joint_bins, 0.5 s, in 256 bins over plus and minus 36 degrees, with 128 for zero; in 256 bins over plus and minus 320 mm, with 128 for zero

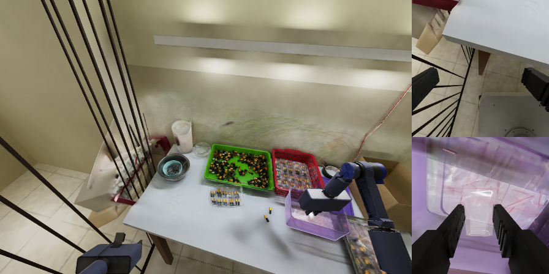R joints -61 67 96 -101 23 115 0, 496 -456 62, -1 1 -100, -3 -100 -1, 26. L joints 91 107 -62 -116 34 70 -19, 377 274 74, 60 -1 -80, 1 -100 2, 82. Base. Camera 173 -1 766, 75 -1 -66, 0 -100 1

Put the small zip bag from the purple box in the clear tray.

158 132 117 115 130 166 147 0 128 128 128 128 128 128 128 255 128 128 128
